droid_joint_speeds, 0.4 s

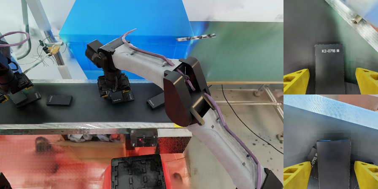R joints 46 152 140 -66 8 30, 403 72 26, 24 5 -97, 26 -97 1, 64. L joints 15 114 71 -27 -13 -27, 403 457 29, 27 30 -92, 70 -71 -3, 68. Camera -53 -5 577, 62 -4 -78, -4 -100 3

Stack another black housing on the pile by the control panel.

[0.00, 0.00, 0.00, 0.00, 0.00, 0.00, 0.32, 0.00, 0.00, -0.01, 0.01, -0.01, 0.00, 0.27]
